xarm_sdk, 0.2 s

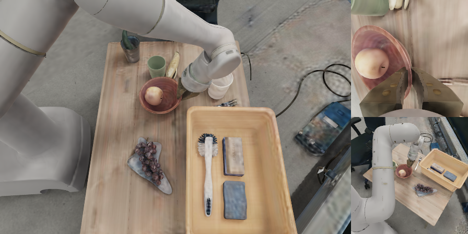R 597 45 55, -40 5 -91, 91 -12 -40, 10. Camera 549 -411 784, 3 45 -89, 100 -6 1
arm.set_servo_cartesian([597.1, 45.3, 55.1, -156.1, 0.0, 82.7])
arm.set_gripper_position(54)

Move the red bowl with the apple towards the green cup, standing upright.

arm.set_servo_cartesian([597.7, 45.7, 47.9, -156.1, -0.3, 82.7])
arm.set_gripper_position(0)
